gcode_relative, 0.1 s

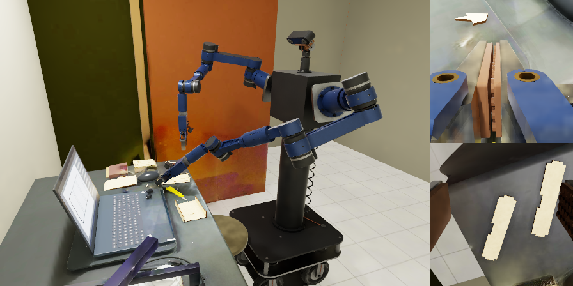R 503 -245 103, 0 1 -100, 34 94 1, 59. L 685 -6 35, 66 -39 -64, -51 -86 0, 1. Camera 824 1152 641, -32 -88 -34, -94 34 0

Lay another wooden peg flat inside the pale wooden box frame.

T1 G91 G1 X0.0 Y0.0 Z0.0 A0.0 B0.0 C0.0 S60.3
T2 G91 G1 X-1.3 Y0.0 Z0.2 A-0.2 B-0.1 C4.4 S2.0
